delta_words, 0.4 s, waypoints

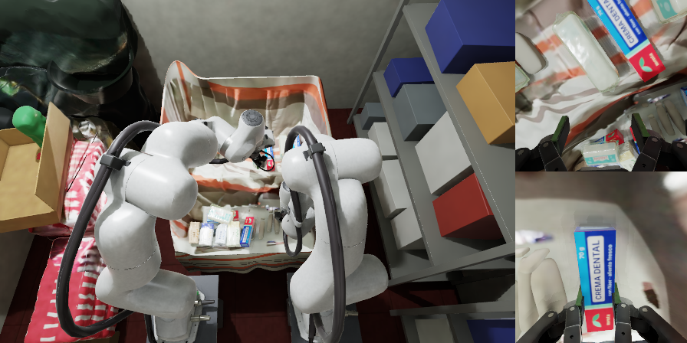R 143 1224 391, 7 99 -9, 100 -7 -2, 36. L -37 1042 602, -5 99 10, 86 10 -50, 84. Camera 1125, 0 88 47, 100 0 0

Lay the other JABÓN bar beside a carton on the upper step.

R left 2 up 57 near 1 tipright 1 close 36 L left 74 down 32 near 153 tipnear 7 cw 50 tipleft 8 close 1
